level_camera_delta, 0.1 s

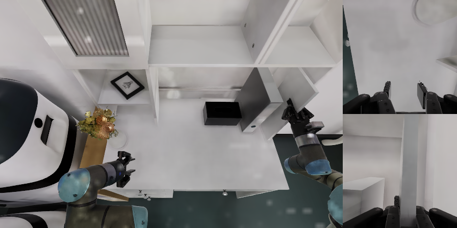R 574 645 450, 0 -7 100, 100 -3 0, 16. L -171 738 179, 28 87 40, 0 -42 91, 45. Camera 951, 0 86 51, 100 0 0

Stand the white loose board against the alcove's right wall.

R499514529500500500484 L500500500500500500499
